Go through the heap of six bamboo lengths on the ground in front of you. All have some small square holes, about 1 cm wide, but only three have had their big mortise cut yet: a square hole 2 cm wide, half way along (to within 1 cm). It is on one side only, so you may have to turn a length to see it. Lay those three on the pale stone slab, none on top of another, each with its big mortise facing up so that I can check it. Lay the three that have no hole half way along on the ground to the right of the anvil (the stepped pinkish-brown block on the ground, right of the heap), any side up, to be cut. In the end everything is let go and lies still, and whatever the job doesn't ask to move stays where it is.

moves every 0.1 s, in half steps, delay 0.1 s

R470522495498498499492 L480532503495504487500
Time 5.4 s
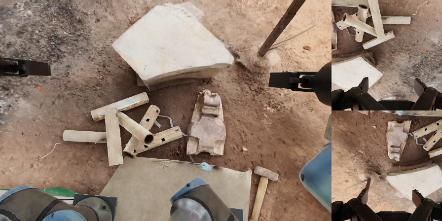C571 R565600299503588547400500507087 L418603309500589545400498505088

R438546493495498497492 L458564505489508474500
R400574488493496496493 L430604510483512457500
R387584485491496496500 L424618509481514451500
R376592484490496494500 L416630511480514445500
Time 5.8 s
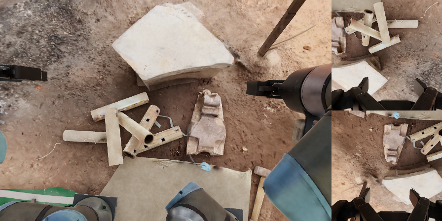C571 R554609298504589545400502505079 L410615310519591538402516509088

R376592484488496495500 L416628511480514447500
R376592484490496494500 L414626512480514447500
R376594484489496497500 L414626512480514447500
R376596484490496494500 L414626510480514445500
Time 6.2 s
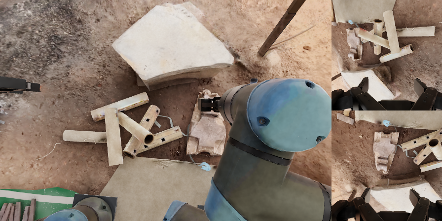C571 R531625295505592539400505502079 L395638312551583523414549514088

R377594486490496494500 L416626511480514445500
R376594484490496494500 L414624512480516445500
R376594484489496497500 L414626512480516445500
R376594484488496495500 L414626510480516447500
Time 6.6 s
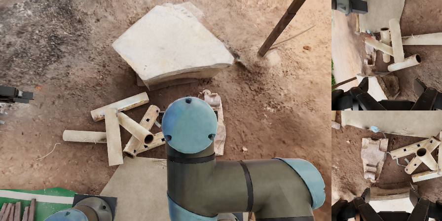C571 R509642292507594534400508499079 L380661314578562508437577512088

R377594486490494494500 L414626510480514447500
R376594484490496494500 L422612510482512453500
R377594486490496494500 L430602508483512457500
R376594484488496495500 L448578505488510468500
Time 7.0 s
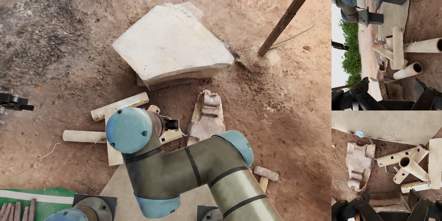C571 R486659289509596527401511496079 L365682316593535494465594506088

R377592486490494494500 L456562505491508473500
R377592486491496496500 L478532502495502487500
R375592486491496496500 L490516501497500495500
R375592486490496494500
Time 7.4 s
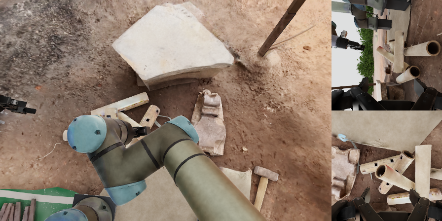C571 R464676286512597522401514492079 L358692316597521489479598502088

R374592485490494494500
R379596485490496494500
R384600488491496496500
R405602491491498496500
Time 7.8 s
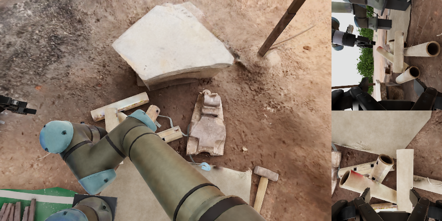C571 R442693284515598516402516488079 L358692316597521489479598502088

R427600496493496498500
R465584501
R489570505
R503538503
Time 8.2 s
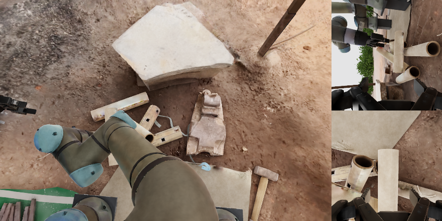C571 R431709283516598513403517486079 L358692316597521489479598502088

R502520501
hold
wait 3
R505526503
R510552508
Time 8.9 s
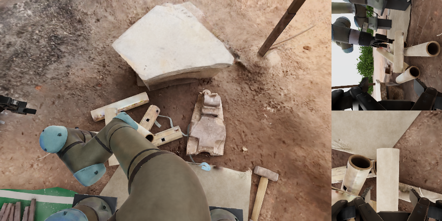C571 R431713284516598513403517486079 L358692316597521489479598502088

R513568509500502500500
R513562509
R510556508
R512554507
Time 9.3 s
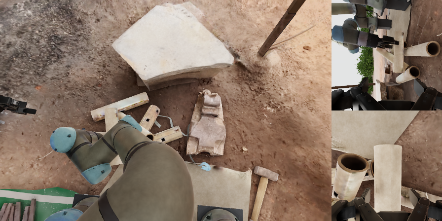C571 R433724285515598513402517487079 L358692316597521489479598502088

R510550506
R510546506
R505524503500500500460
R502508501500500500460
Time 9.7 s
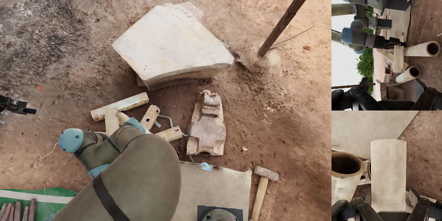C571 R434732286515598513402517487078 L358692316597521489479598502088

R502496500500500500460
R500496500500500500460
R500496500500500500460
R500498500500500500460
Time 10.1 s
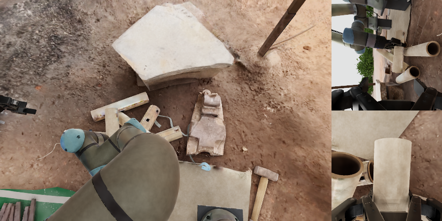C571 R435733286516598513402517487059 L358692316597521489479598502088

R500496500502500500460
hold
hold
hold
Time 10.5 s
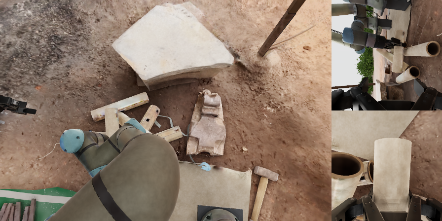C571 R434732286516598513402517487059 L358692316597521489479598502088

hold
R500466502
R500430502
R506400509501502510490
R514396513501506518490
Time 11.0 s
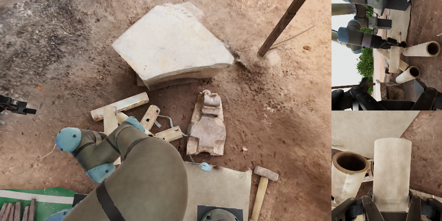C571 R435725287515598513402517487059 L358692316597521489479598502088

R525386527499512537490
R532376535500514548490
R543370547502518564490
R546368552501520570490
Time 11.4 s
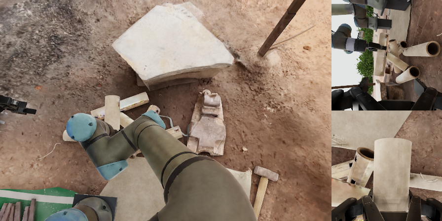C571 R439704292493599513400494494059 L358692316597521489479598502088

R552366557502524574490
R552364559501524576490
R552366557503524576490
R552366557503522576490
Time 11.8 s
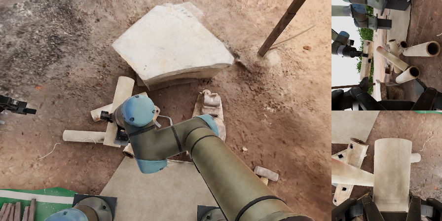C571 R448680302452586518414450508059 L358692316597521489479598502088

R546378552503520567490
R543390547501518560490
R534418535501514545490
R527434526501512537490
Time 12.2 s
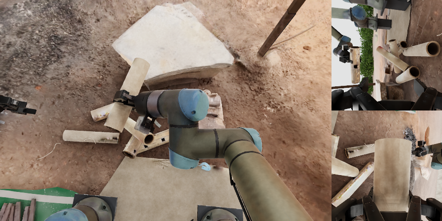C571 R457659311425560527442420516059 L358692316597521489479598502088

R514466513501506520490
R506484507501502510490
hold
hold
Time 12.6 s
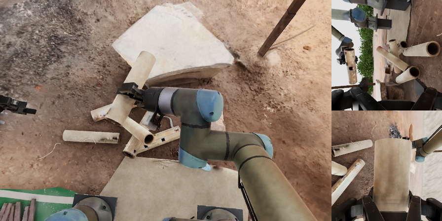C571 R459652313419550531453413517059 L358692316597521489479598502088

hold
R472508511501504504490 L532484511499504496500
R443514521502506510490 L563470521499510494500
R409524533505510513490 L606452535498516492500
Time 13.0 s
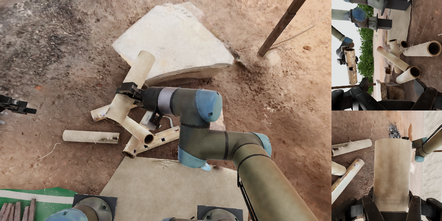C571 R457653314419549532455413517059 L361691317597520488480598502088

R398526538506510517490 L620446542498516492500
R400526538506510515490 L633440545496518491500
R413522532504510516490 L631440545495518489500
R436516525504508509490 L633440545495518489500
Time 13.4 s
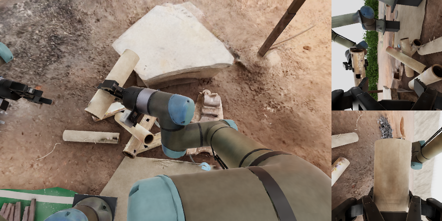C571 R440657321416539538464408516059 L382681324596515478485599502088

R448514522504506509490 L633440545498518490500
R472508511 L633440545496518491500
R487506505 L633440545496518491500
L629444544496516491500
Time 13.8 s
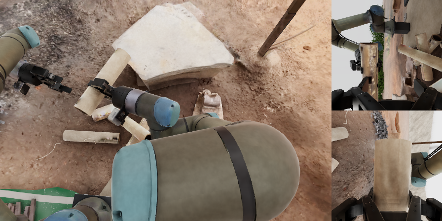C571 R432659324416534542469406515059 L406670332594508467492600500088

L628446540498516492500
L612456527498514492500
L598462518499512494500
L580474506499508496500
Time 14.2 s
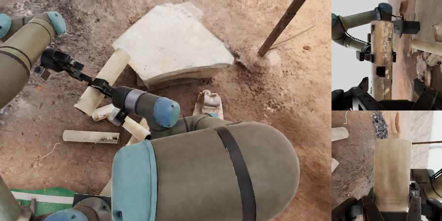C571 R432659324416534542469406515059 L427661339591502458497600499088

L575478502500506498500
L569488489
L567492481
L556498477
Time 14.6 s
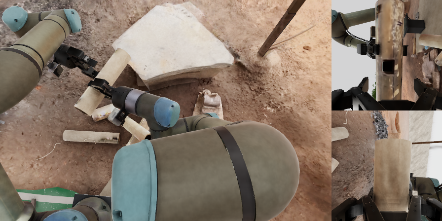C571 R432659324416534542469406515059 L440658338589501455498600499088

L548498477
L526500487500502498460
L509500496500502498460
L499500502500502500460
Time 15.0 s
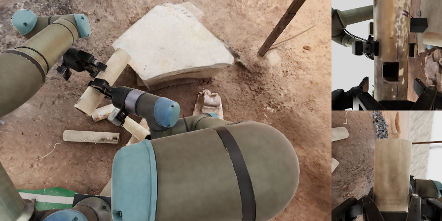C571 R432659324416534542469406515059 L447657335589501455499600499079

L500504500500500500460
L500502500500500500460
L500502500500500500460
L500502500498500500460
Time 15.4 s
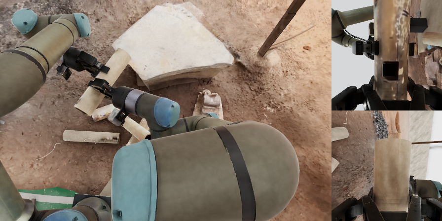C571 R432659324416534542469406515059 L447657335589501454499600499061

hold
hold
hold
hold
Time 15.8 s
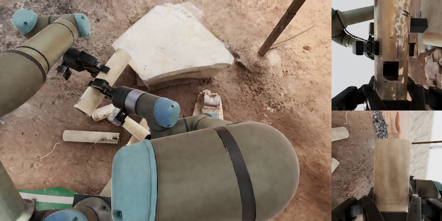C571 R432659324416534542469406515059 L447657335589501454499600499061

R502498500500500500528
R504498499500500500528
R531486486500500500528 L477516516501504504490
R561476472500500500520 L453530535500506506490
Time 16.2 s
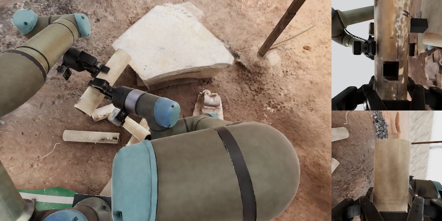C571 R432659324416534542469406515073 L447658335589501454498600498061

R603478484499504490508 L471550549498522525490
R624492508499508480500 L507560550494536541490
R629518552499512465500 L549558556496546559490
R619538577499514457500 L559552561499544562490
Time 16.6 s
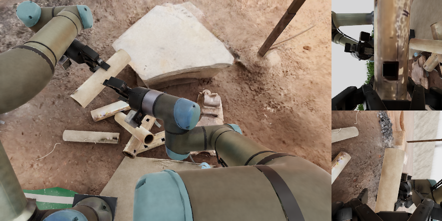C571 R450656323420541544462409517087 L444666343580514441481598498061

R617554586497514449500 L570536573505534567490
R623554576495510448500 L570528581510528570490
R634550557491504447500 L580516595518518572490
R641546543488500445500 L586512604525512572490
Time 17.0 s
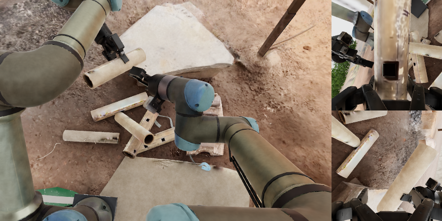C571 R471666336440564548438425523087 L456673357553545428443581508061

R649540518484494444500 L595512612529500567490
R651536503481490443500 L597514614532494562490
R651522478476484446500 L600522611536488553490
R648512464472482447500 L602528608539484548490
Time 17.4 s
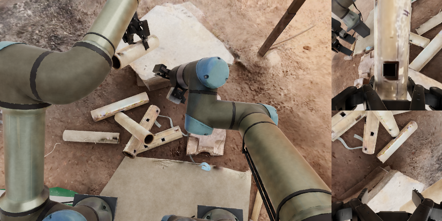C571 R497673339464585537416453526087 L472675376528574438415549520061

R642498443467478453500 L607532603539478540490
R636490434466474455500 L610530600540474535490
R619482431468474465500 L617524596542472528490
R602478437470476471500 L619518594543470524490
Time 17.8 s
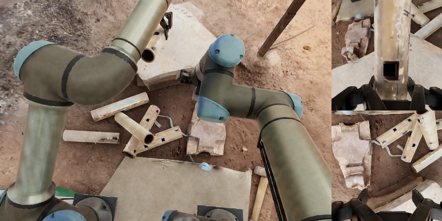C571 R522673329487598515403484519087 L491681395513591462404521516061

R575480448476482479500 L619510585541468516490
R559484458481486482500 L615508578538468513490
R531492478492492492500 L596514562533472508490
R516494492 L579522552529478507490
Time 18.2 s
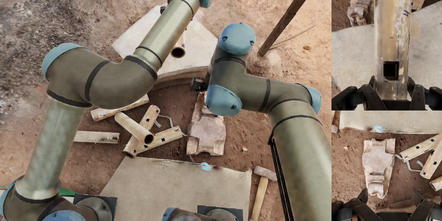C571 R535670320499600500400499509087 L512683410508599488400508500061

R504498501 L550540533517486504490
L535554522511492503490
L517554510
L509548504
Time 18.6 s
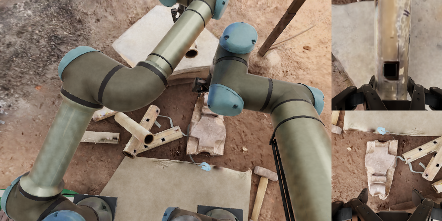C571 R536670320500600500400500508087 L521690416505600499400505492061

L502530500500500500519
L502516500500500500519
L502504500500500500519
L502502500500500500514
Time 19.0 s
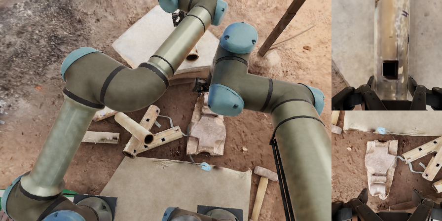C571 R536670320500600500400500508087 L521695416505600500400505492072

hold
hold
hold
hold
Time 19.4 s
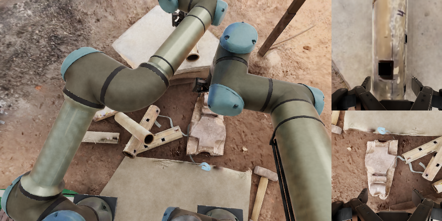C571 R536670320500600500400500508087 L521695416505600500400505492080

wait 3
L494464500
L489428499
L441412494493504498507
L397420491486508495507
L356456485480510495507
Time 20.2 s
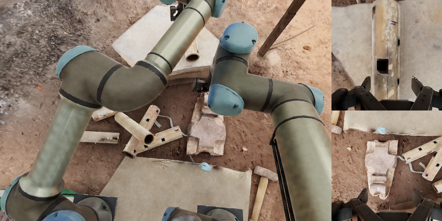C571 R536670320500600500400500508087 L516685416506600497400505493084

L351478484478510495500
R467510498493492498500 L347494481478510493500
R434520498487482497500 L348496479477512491500
R392536497476470496500 L349492473479512489500
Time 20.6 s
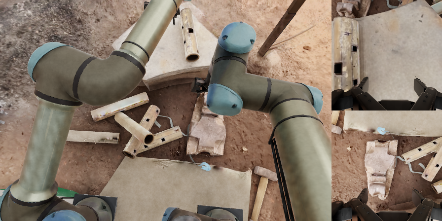C571 R534671320500600498400500505087 L490682412508598483400508499087

R377544494472466497500 L349490468481510488500
R362548494470462495500 L350484462480508487500
R362548494470462497500 L353480457480508485500
R363546496470462497500 L355476450481508480500
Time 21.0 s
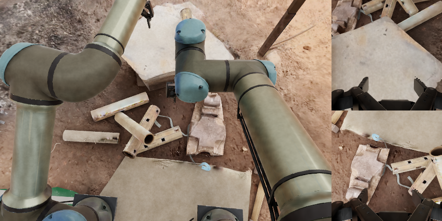C571 R511678319504598482401502484087 L463682406514594469401516503087

R365546495470462497500 L360470445482506480500
R363546496470462495500 L361470439484506477500
R363548496470462495500 L363472434483504475500
R365548495472462495500 L366476427487504472500
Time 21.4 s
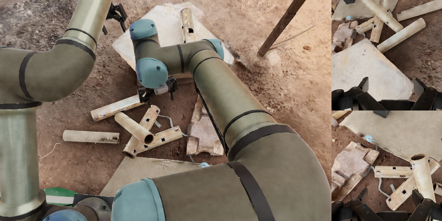C571 R487686318512593466408498461087 L438678396524587458404529505087

R365548495472462497500 L369480424486502470500
R366552491472462497500 L372484417490500468500
R369554490470464495500 L375488414489498466500
R398562479474470496500 L381496404493496465500
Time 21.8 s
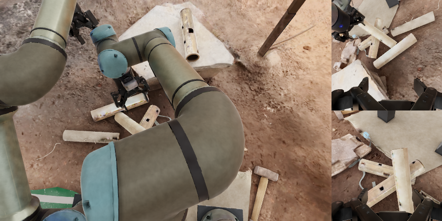C571 R463694317524586455419492441087 L415675383540577451412547503087

R423568474479474497500 L383496404495494464500
R469564467489486499500 L388504399498492461500
R495554470496494499500 L391506398500490459500
R509532479 L398516392504488458500
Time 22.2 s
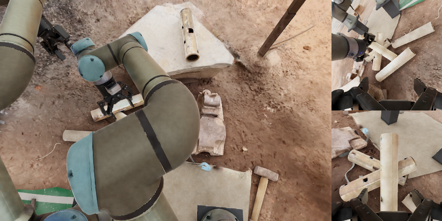C571 R450705313532580450428486432087 L394676365558564450425566498087

R504512493 L402518389506484457500
L407526385512480458500
L411530384514478457500
L417536385518474458500
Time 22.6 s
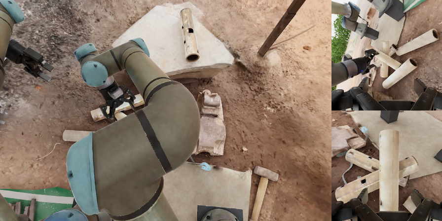C571 R451708311532580450428486432087 L377681345578548459446584495087

L421538386520472458500
L432542396519472462500
L441538406518474466500
L457530426514480476500
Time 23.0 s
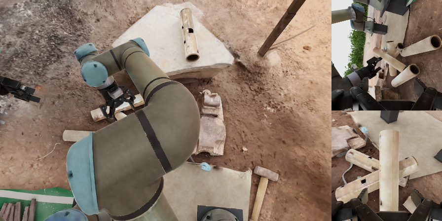C571 R451708311532580450428486432087 L364688326593530478469595499087

L466524440512484481500
L482512470506492490500
L490504486501496496500
hold
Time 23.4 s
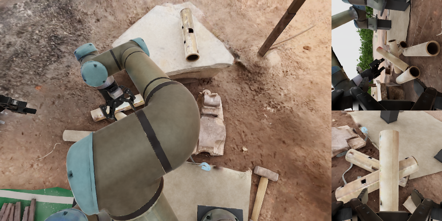C571 R451708311532580450428486432087 L358692317597521488479598503087

hold
R509522485
R517544471498498499500
R524554463
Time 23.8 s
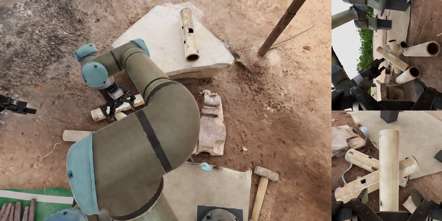C571 R452710310532580449428486432087 L358692316597521488479598502087

R521548470
R519546470
R519546470
R518542473
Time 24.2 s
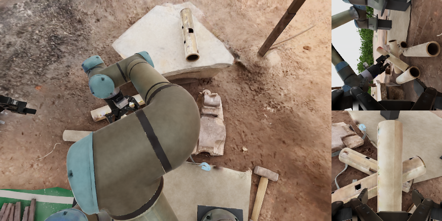C571 R456718305533580449428486432087 L358692316597521488479598502087

R516538475
R509520487500500500460
R505508495500500500460
R500500502500500500460
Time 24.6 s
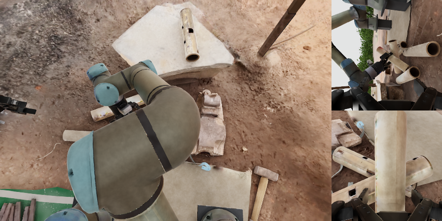C571 R458724301533580449428486432077 L358692316597521488479598502087

R500500502500500500460
R500500502500500500460
R500500500500500500460
R500500500500500500460
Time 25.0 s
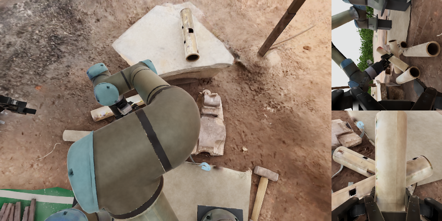C571 R458723301533580449428486432054 L358692316597521488479598502087

R502466500
R502432500
R513400503502502500490
R522396505504504501490
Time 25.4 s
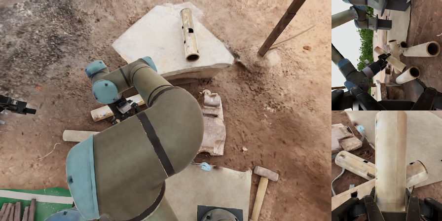C571 R458716301533580449428486432054 L358692316597521488479598502087

R558396508511512501490
R584398507513518503490
R621422513517522502490
R635446513519524503490
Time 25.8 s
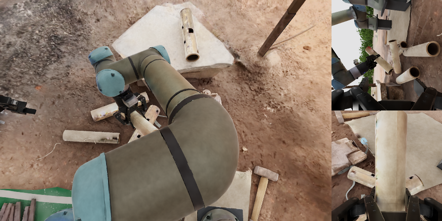C571 R469699302528583452423489437054 L358692316597521488479598502087

R648472514519524503490
R648478514519524503490
R648488514519522501490
R650492513519524501490
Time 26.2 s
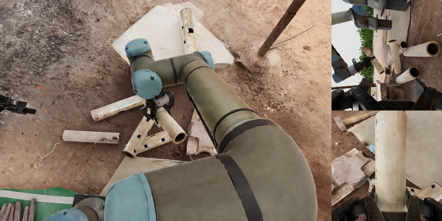C571 R495693305520589458415495448054 L358692316597521488479598502087

R650496513519524501490
R650498515519524503490
R650500513519522503490
R650500513519522503490
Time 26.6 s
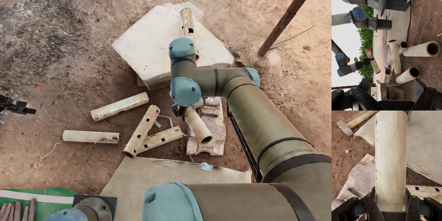C571 R522692308513593466408499461054 L358692316597521488479598502087

R650504513519524501490
R650508513519524501490
R648520514519524501490
R646528512519524503490
